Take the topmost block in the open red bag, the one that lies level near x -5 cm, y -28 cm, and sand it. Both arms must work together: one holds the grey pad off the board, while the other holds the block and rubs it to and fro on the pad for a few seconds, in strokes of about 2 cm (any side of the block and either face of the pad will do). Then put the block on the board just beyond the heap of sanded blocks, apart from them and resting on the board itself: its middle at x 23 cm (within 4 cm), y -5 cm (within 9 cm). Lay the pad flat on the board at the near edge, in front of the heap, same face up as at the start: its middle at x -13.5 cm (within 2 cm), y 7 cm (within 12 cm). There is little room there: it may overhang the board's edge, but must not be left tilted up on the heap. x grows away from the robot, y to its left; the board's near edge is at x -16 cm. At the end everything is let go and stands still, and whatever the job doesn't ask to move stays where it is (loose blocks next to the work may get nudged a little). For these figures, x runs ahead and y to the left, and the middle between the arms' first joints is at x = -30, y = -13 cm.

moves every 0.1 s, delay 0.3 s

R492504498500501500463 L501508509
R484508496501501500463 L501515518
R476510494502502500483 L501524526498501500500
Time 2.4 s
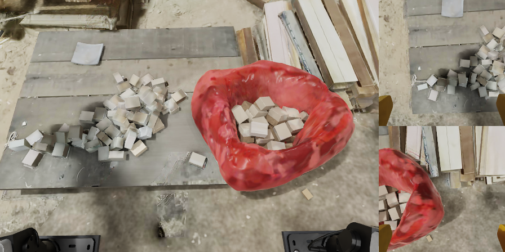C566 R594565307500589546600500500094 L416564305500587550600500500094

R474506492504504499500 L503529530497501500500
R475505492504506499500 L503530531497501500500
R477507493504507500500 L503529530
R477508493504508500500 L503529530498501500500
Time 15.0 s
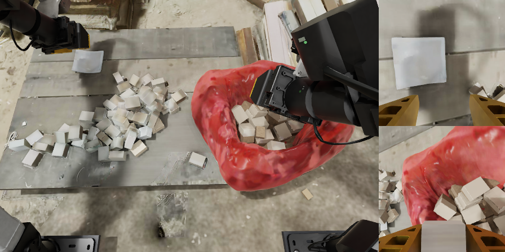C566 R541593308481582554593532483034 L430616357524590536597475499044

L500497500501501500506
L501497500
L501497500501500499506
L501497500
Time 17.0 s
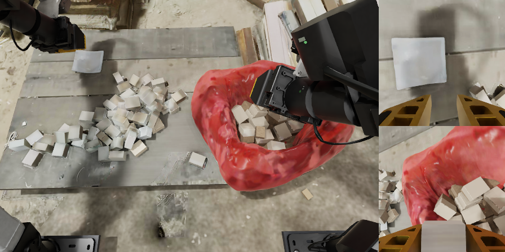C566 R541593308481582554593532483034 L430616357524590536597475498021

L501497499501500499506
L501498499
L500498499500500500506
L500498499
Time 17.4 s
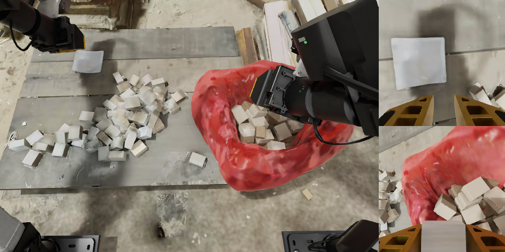C566 R541593308481582554593532483034 L430615357524590536597475498017

L500498499500500500506
L500498499
L500497499501500500506
L500498499
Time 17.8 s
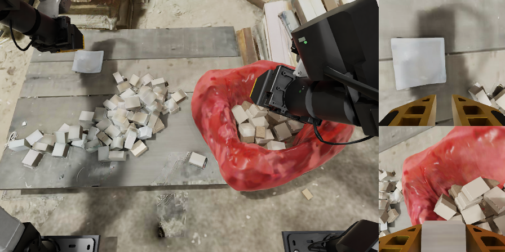C566 R541593308481582554593532483034 L430615357524590536597475498012

L500498499500500500506
L500498499
L500498499500500500506
L500498499
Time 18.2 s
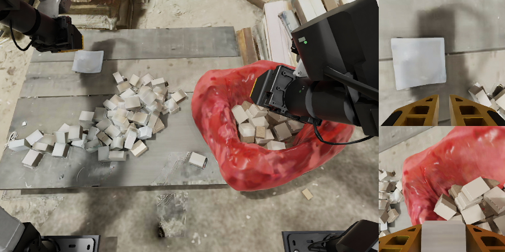C566 R541593308481582554593532483034 L430615357524590536597475498008

L500497500501500500506
L500498500
L500498499500500500506
L500498499
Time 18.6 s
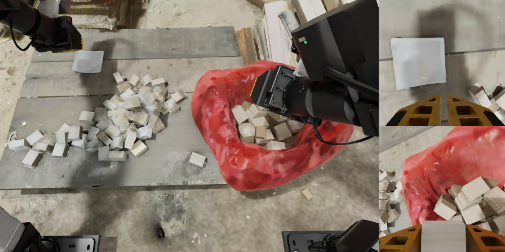C566 R541593308481582554593532483034 L430615357524590536597475498003

L500498500501500500506
L500498500
L498501500501499502540
L496504501502499505540
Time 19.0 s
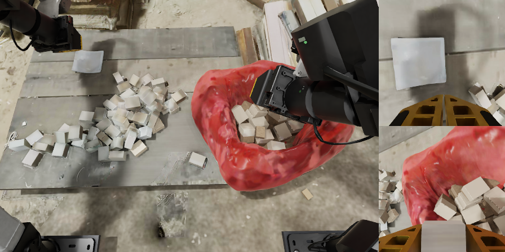C566 R541593308481582554593532483034 L430615357524590536597475498000

L492510501503497509540
L487513501503496513540
L489508499502497511540
L491504500503497512525
L491503501504497511510
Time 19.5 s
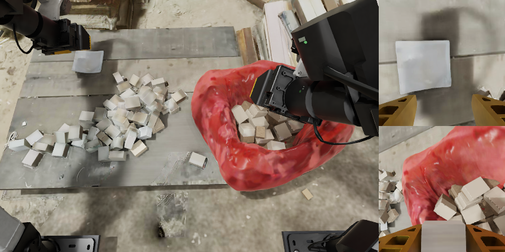C566 R541593308481582554593532483034 L428618358520590539598479499059

L492503500504497511500
L492499500503497510500
L493497500503498508500
L493496501503498507500
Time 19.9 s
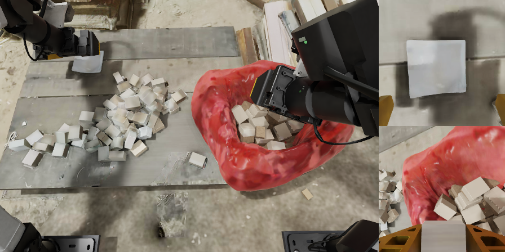C566 R541593308481582554593532483034 L426623358511591540599488501093

L493499500503499506500
L494499501503499505500
L496497500502499504500
L497495500502499503500
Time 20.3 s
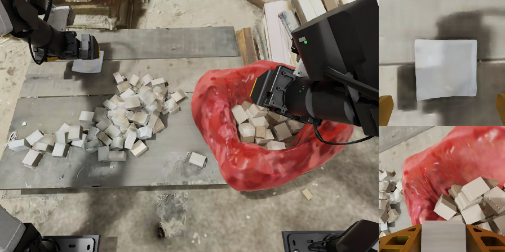C566 R541593308481582554593532483034 L424625358505591541600494502093

L498495500502499503500
L498495500502499502500
L498495499
L499495499
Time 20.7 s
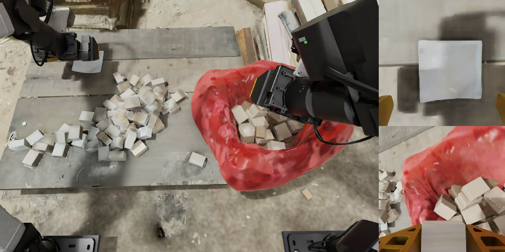C566 R541593308481582554593532483034 L423626358503591542600495503093

L499495499
L499494500
L499494500
L499494500
L499494500
L499494500
L499494500
L500493500
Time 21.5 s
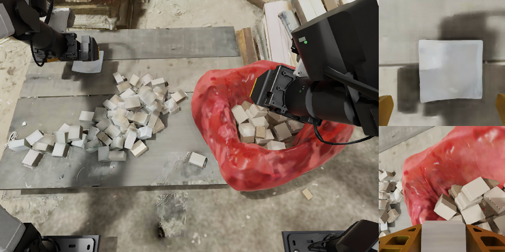C566 R541593308481582554593532483034 L423626358503591542600496503093

L500493501
L500494500
L500494500
L501494500
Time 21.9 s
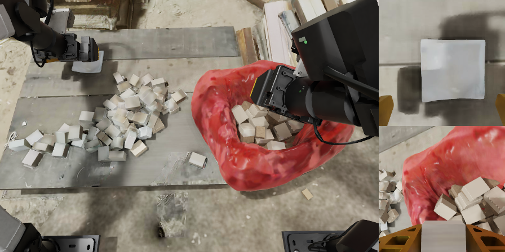C566 R541593308481582554593532483034 L423626358502591542600497503093

L501494501
L501494501
L507502507
L514510514501501500500
L515519515
L511528514
L504525510
L501522510
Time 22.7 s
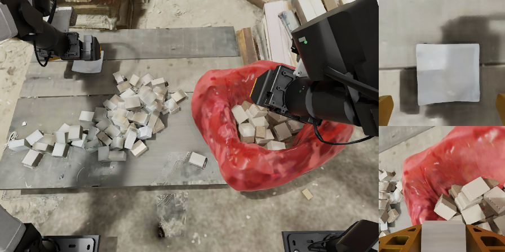C566 R541593308481582554593532483034 L425626360502590544600498501093

L500519513
L501518513500498499500
L501517513
L501514512
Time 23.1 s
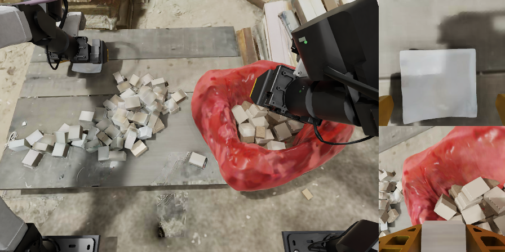C566 R541593308481582554593532483034 L427632362502590544600498501093

L501514511
L498512508
L496508505
L494506502499499500500
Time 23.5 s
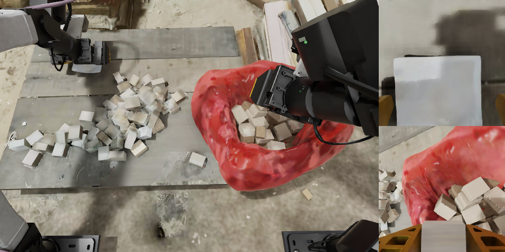C566 R541593308481582554593532483034 L427635364502590544600497501093

L494507500
L495507500
L496507500
L496507500
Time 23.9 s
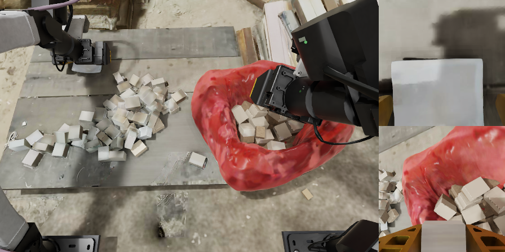C566 R541593308481582554593532483034 L427636364502589545600497501093

L496507500
L496507500
L496507500
L496507501
L498506501
L499504501
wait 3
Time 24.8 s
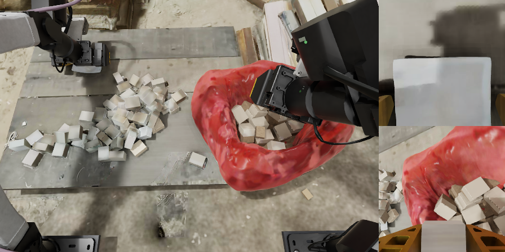C566 R541593308481582554593532483034 L426637364501590543600497502093

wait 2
L500500502
L500499502
L500498502
L500498501
hold
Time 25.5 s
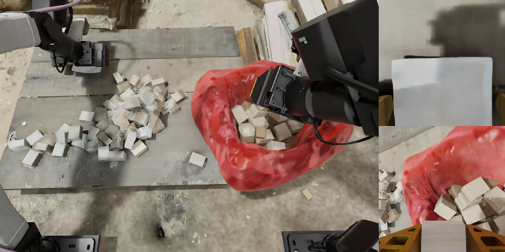C566 R541593308481582554593532483034 L426638364501590543600497502093

hold
L500499501500500500495
L500499501500500500495
L500499501500500500492
L500499501500500500492
L500499501500500500492
L500499501500500500492
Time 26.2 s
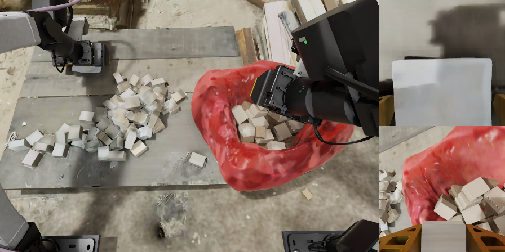C566 R541593308481582554593532483034 L426638364501590543600497502087

L500499501501500500492
L500499501501500500492
L500500501500500500495
L500500501500500500506
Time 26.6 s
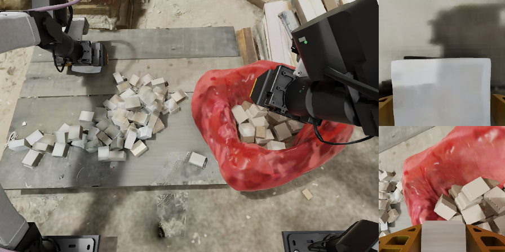C566 R541593308481582554593532483034 L426638364501590543600497502080

L500485498
L500470495
L500462495
L503448497505500497500
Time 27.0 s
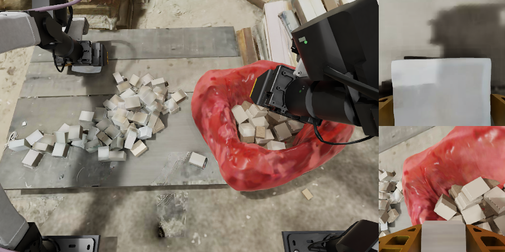C566 R541593308481582554593532483034 L426638364501591542600497502079

L506435498508499493500
L507436501510499492500
R499495502500500504500 L510436500509499485500
R497491504501499507500 L514439495507499479500
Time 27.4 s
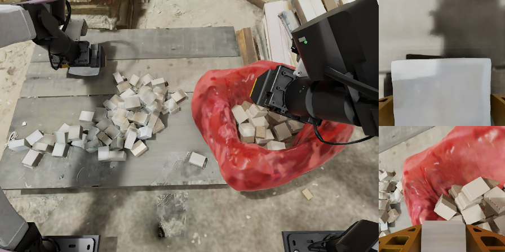C566 R541593308481582554593532483034 L426634360502593536600497502079

R497491503501499507500 L512452496506499482500
R494487505501498511500 L518449497507499480500
R491484509501497515500 L525446494506499477500
R493487507500498513500 L522453495506499481500
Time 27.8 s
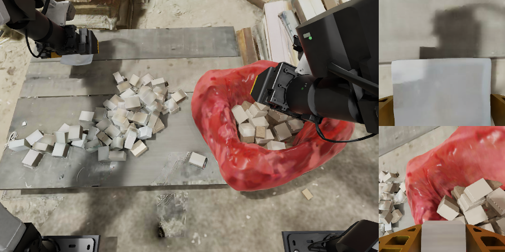C566 R540592309478581555592536483034 L427621358512591538599485503079

R490490508500496514500 L526450495507499479500
R487491512500496517500 L532449492506499477500
R490495509499497513500 L527456493505499481500
R489500508497496514500 L532457492505499479500
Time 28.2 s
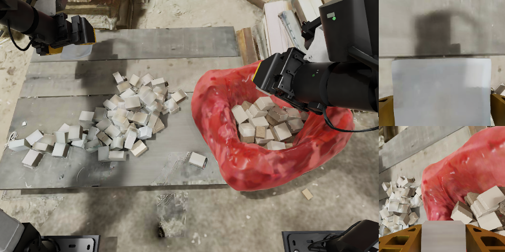C566 R539588312468576557587548485034 L432613357527588540595469504079

R487501513497495516500 L539458490504500477500
R490506510496496513500 L533465490504500481500
R488512508494495513500 L538468486503500479500
R486511511495495516500 L546472484501501476500
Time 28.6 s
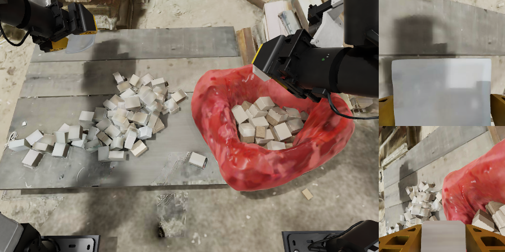C566 R536582318455566560578562489034 L438605356541581543588452505079

R490516507494496512500 L539477484499501480500
R490521507491495512500 L542476482499502478500
R487519510492495515500 L544473482500501476500
R490519508493496512500 L537476482499501480500
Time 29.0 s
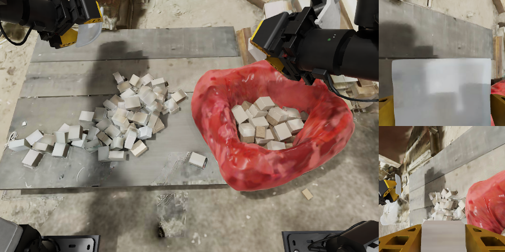C566 R533577324444555562566575494034 L447598356554570546578437504079

R490522506491496513500 L541475479497502478500
R488519510492495515500 L543473480498502476500
R491520507492496512500 L535478480497502480500
R489524507491495512500 L538477477495502479500
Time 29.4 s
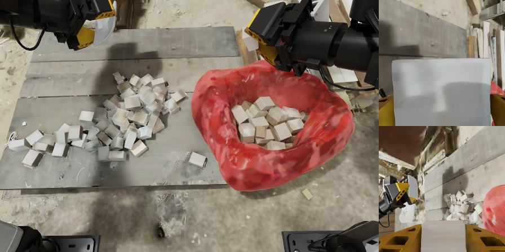C566 R530576329435545560555584496034 L457594355565559548566425503079

R487521510492495515500 L541475478497502477500
R491521507492496512500 L534479479496502481500
R490526506489496512500 L537481476493503479500
R487523509491495515500 L539479478495502477500
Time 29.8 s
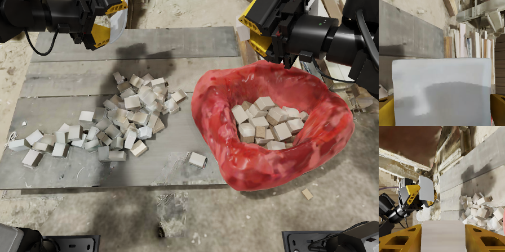C566 R526574334427533560541591500034 L466589354575544550551414501079

R490524507491496511500 L532483478494502482500
R489531506488496512500 L535486476491503480500
R486527508491496515500 L537482480494502478500
R488527506491496511500 L530487481493502483500
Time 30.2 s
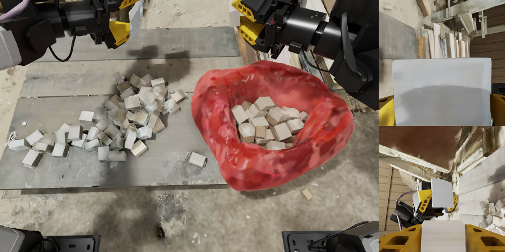C566 R522572339421519558526597504034 L477585352582528550533406498079

R487534504487496511500 L531499484489502483500
R485530504490496512500 L530504490492501482500
R484529503490496511500 L529509492491501484500
R483539498488496505500 L524525491486501490500
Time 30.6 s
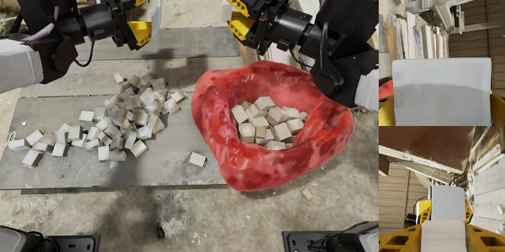C566 R519573343418506556511599505034 L488579349587511548515401496079

R484541495489497501500 L517526491488499495500
R486539494491498499500 L513520491493499497500
R489537495493499499500 L512516491495499499500
R492534497493500498500 L510515491496500499500
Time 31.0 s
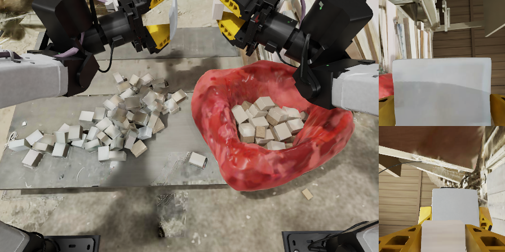C566 R515575345416497554499600504034 L496579347588499547501400498079

R493534498493500498500 L509515491496500500500
R494532498493501498500 L509515491496500500500
R494533497494501498500 L509515491496500500500
R493533497494501498500 L509515491497500500500
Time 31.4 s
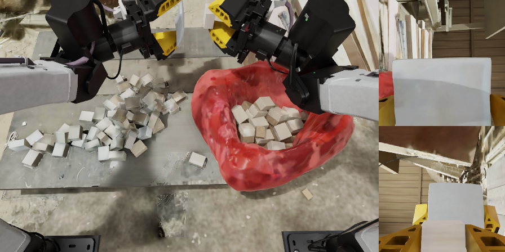C566 R511578344415497552498600503034 L499582346588499547499400500079

R494532497494501497500 L508514491497500499500
R496530498493501497500 L506512492497500500500
R499527498494501497500 L505510492496501500500
R499526499494501497500 L504508493497501500500
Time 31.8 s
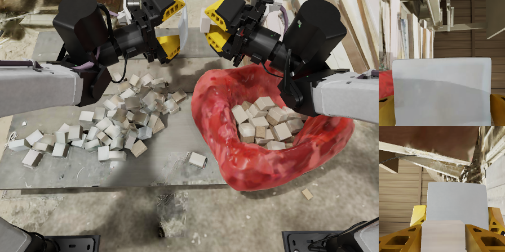C566 R509580343415496552497600503034 L500584345588499548499400500079

R499526498494501497500 L504508493497501500500
R499526498494501497500 L504508493497501500500
R499526498494501497500 L504508493497501500500
R499526498494500497500 L504508493497501500500
R499526498494500497500 L503507493
R499526498494500497500 L502504496
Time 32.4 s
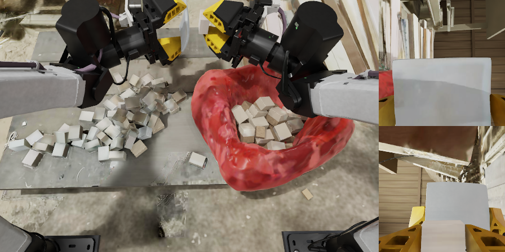C566 R509581343415497552497600502034 L501585345588499548499400500079

R499526498494500497500 L501501498
R499526498494500497500
R499522498495500498500
R499514498497500499500
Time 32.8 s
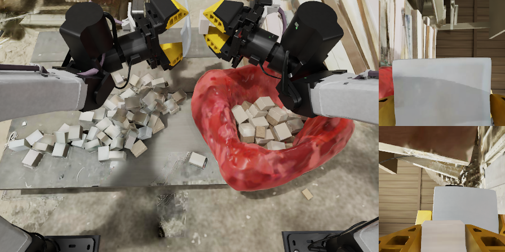C566 R509581343415497552498600502034 L502587344588501547500400503079

R499506499
R499502499
hold
hold
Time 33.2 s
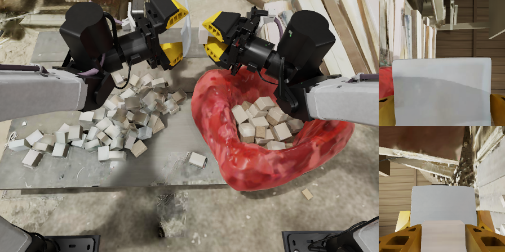C566 R509587343415501552500600497034 L502587344588501547499400503079

hold
hold
hold
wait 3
R494496498501500500500 L500499501
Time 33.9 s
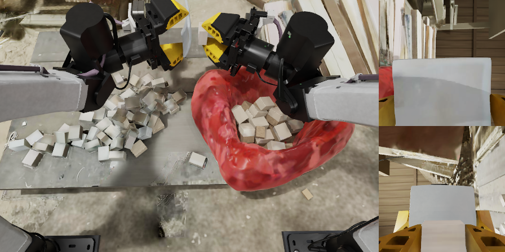C566 R509588343415501552500600497034 L502587343588501547499400503079

R489492496502501500500 L500499502
R487490496 L500499502
R489488497503501500500 L500499503
R493486499504501500500 L500499503
R494484500504501500500 L500499504
R495487511504500500500 L500499501
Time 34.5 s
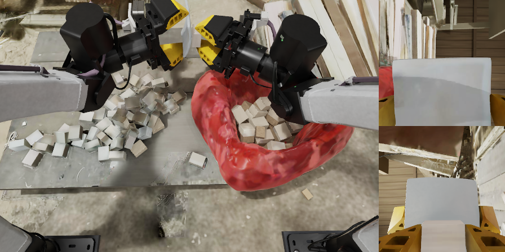C566 R505588341415501552500600497034 L502587343588501547499400503079

R495490521503499499500 L500498499
R496491526503498499500 L500498497
R498493525503498499500 L503498492
R499492518503498499500 L504497492
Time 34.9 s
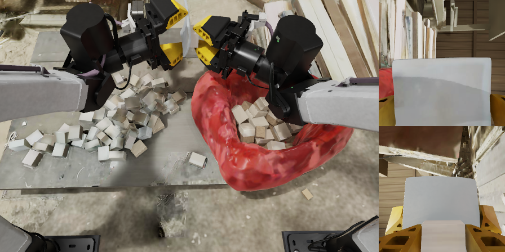C566 R504588342416502554500600496034 L501587344587501549499400503079

R498491513503497499500 L504495492501503499500
R498485497505497500500 L504493495501503499500
R498481483506498501500 L504494497501503500500
R500481477507498501500 L504493499501503500500
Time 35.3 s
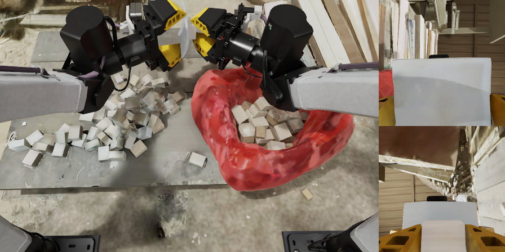C566 R504590349416504554501600494034 L501589344586502550500400504079

R500478474507499501500 L504493500502503500500
R499473479508499501500 L504492501502503500500
R499474483507499501500 L503492502502503500500
R498479499506498501500 L503492500502502500500
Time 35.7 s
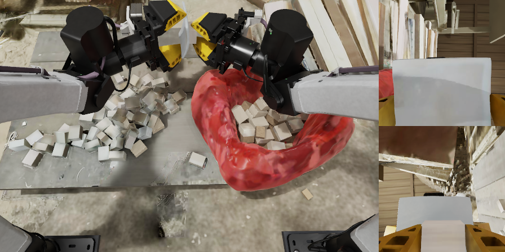C566 R504591346416505554501600494034 L501589344587502550499400504079

R498484513505497500500 L503492498502502500500
R498486519505497500500 L503492497
R498489523504497500500 L503492495502502500500
R498492517503497499500 L504492494502503500500
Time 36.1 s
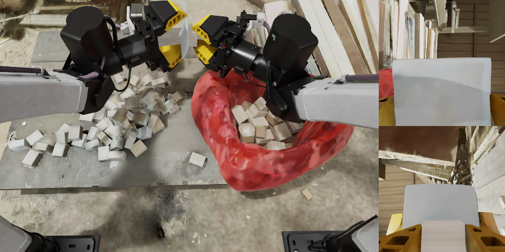C566 R504589343417504555501600495034 L501589344587502550499400505079

R498492512503496499500 L504493493502503500500
R498487496505497500500 L504493495502503500500
R498482482506497501500 L504493498502503500500
R500481477506498501500 L504492499502503500500
